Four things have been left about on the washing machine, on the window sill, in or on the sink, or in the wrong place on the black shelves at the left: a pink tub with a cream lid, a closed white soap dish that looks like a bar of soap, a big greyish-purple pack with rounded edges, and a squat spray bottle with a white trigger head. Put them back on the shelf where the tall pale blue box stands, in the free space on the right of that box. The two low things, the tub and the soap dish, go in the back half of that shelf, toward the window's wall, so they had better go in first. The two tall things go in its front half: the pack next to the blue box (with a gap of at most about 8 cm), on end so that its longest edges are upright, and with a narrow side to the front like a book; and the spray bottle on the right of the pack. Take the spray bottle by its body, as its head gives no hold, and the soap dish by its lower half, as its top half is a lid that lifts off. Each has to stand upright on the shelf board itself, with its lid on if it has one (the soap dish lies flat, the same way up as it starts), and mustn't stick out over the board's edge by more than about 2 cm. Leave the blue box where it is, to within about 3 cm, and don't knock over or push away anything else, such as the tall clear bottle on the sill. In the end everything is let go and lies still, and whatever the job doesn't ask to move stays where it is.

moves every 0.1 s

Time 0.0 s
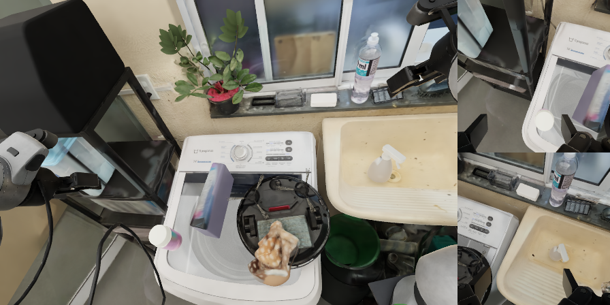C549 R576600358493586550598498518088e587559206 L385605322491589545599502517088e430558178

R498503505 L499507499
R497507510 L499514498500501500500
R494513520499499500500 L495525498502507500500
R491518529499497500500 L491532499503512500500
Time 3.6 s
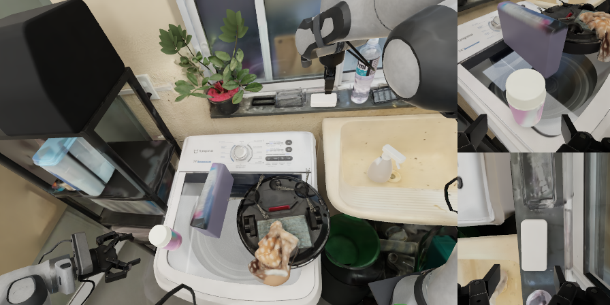C549 R556652435502599514523486596069e564546314 L383678311567557547552509415088e366574184

R495501512499498502500 L497503505e494513497
R496500510499498502500 L497502505
R496500509498499502500 L497501505
R497498507 L497500505
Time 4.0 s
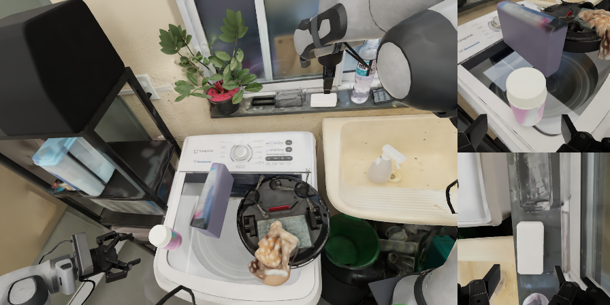C549 R555654437502599513522487597069e563547316 L383679311567557547551511415088e366575184

R497497506 L498500504
R497496505 L499500502
R497496504
R497496503
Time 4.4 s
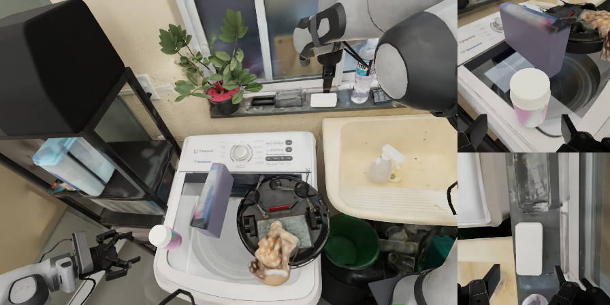C549 R555653438501599512522488597069e563548317 L382679312567556548552511415088e365577183

R498497503 L501500498
R499498502 L501500498
L501500498
L501500498
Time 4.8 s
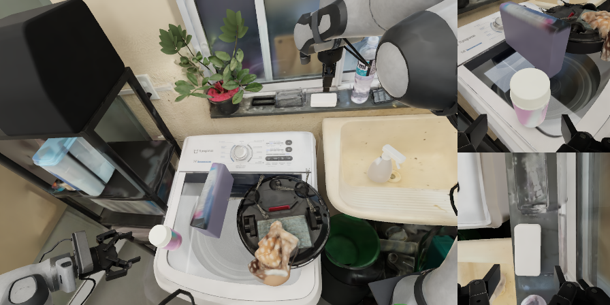C549 R555653439500599512522488597069e564548317 L382679312567556548552511415088e365577183

L501500498
L501500498
L501500498
L501500498
L501500498
L501500498
L500500498
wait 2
R500507500 L505504502
R499514500 L510508507
R499525500 L518514512
R498534501501499500500 L523520517
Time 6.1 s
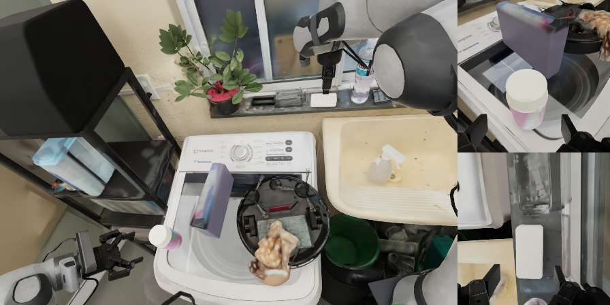C549 R554656438500599510522490597069e563550319 L385681313568557547551510415088e363577185

R498539504 L525523520
R499542505 L524522521
R500539506 L521521521
R500534506503500501500 L518518519
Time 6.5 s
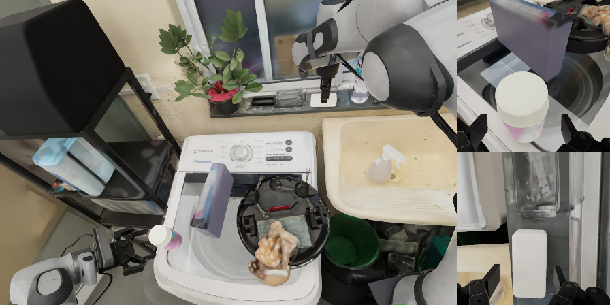C549 R554667439500599510521490597069e562553323 L392687317568557546550510414088e356579191

R500523505503500501500 L513513515
R500517504503500501500 L511511514
R499512503 L509509514e486517508
R499510503 L509509513502498499500e487518507
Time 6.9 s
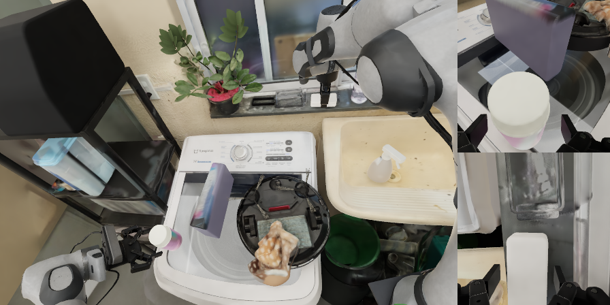C549 R554673439500599510522490597069e561556325 L395690319568558545549509414088e352580196

R499508503 L508506513502498499500
R500507503 L507505513502497499500
R500506503 L507505513502497499500
R500505503 L508506513502498499500
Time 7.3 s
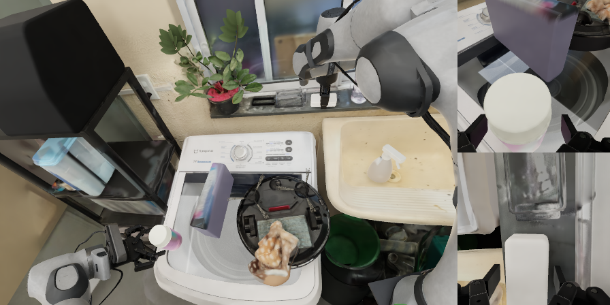C549 R554674440500599510522490597069e561556326 L397691320567558546550510414088e350582197

R499504503 L508505512
R499503503 L507505512
R499503503 L506504512502498499500
R500503501 L504504510502498499500
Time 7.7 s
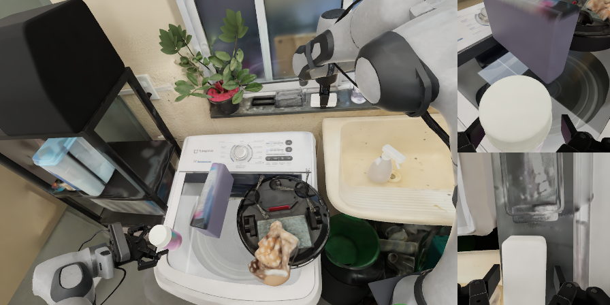C549 R554675441500599512522488597069e561557326 L399692321568558545550510414088e349583199

R500502499 L502503509502498499500
R501501498 L501502509501498499500
L501502509501497499500
R500499498500500500460 L500502509502498499460e495512500
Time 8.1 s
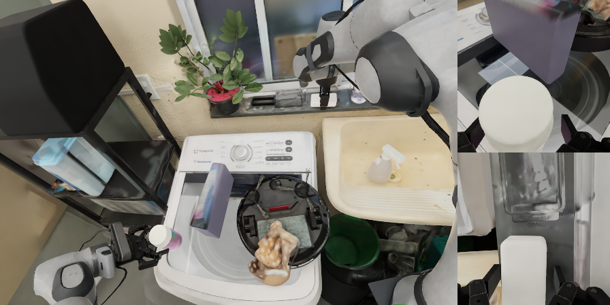C549 R554676441500599513521488597068e561557326 L399693322567558546550510414087e348584200

R500498499500500500460 L501502507502498499460e496512499
R500498499500500500460 L501501506501499499460
R500499499500500500460 L500500504501499499460
R500500498500500500460 L499501502500500500460
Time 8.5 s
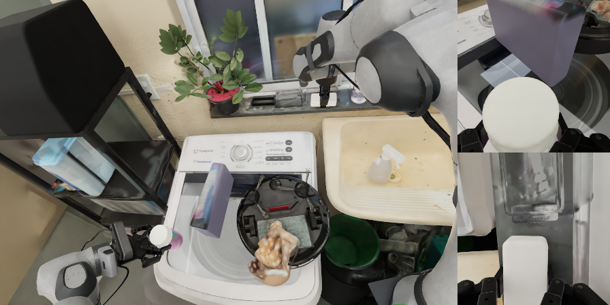C549 R554675441499599513521487597050e561557326 L400693323568556548552510415075e348586199

R500500498500500500460 L498501501500500500460
R500500498500500500460 L498501500
L498501500
L498501500
L498501500
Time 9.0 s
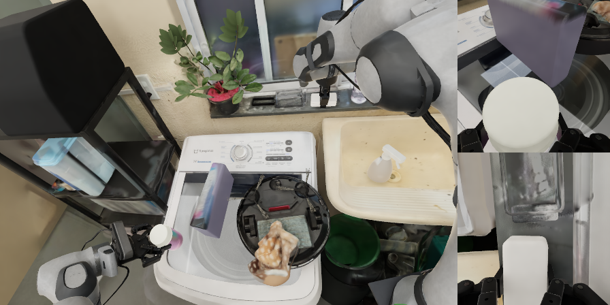C549 R554675441499599513521487597050e561557326 L400693323568556548552510415075e347586199

L498501500
L498501499
L498501499
L498501499
L498501499
L498501499
L498501499
L498501499
L498501499
R500494497 L497494501
R499487494 L497486502
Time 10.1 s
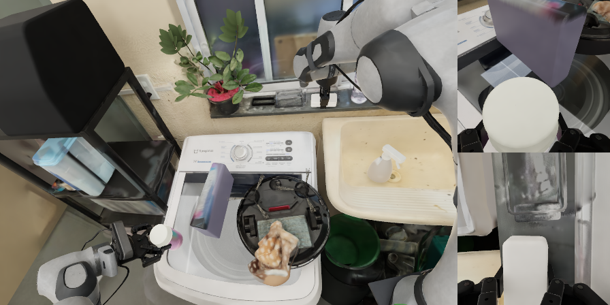C549 R554676440499599513522487597050e562556325 L400693324567556548552510415075e347586199

R496482482500497500490 L488478507499498500490
R494477471500495499490 L481469512
R490478460500493499490 L474466515499497500490
R487481454500492498490 L470467516498496499490
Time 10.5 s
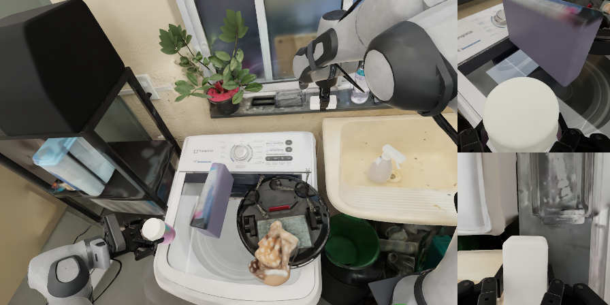C549 R551673433498599511518489598050e562551320 L392688329565558550554511417075e348585199

R483485452500491498490 L467471517498495499490
R481488453501491498490 L467474518498495498490
R478489456501491498490 L466475519498495498490e501497500
R476489460502491498490 L467476520498495498490
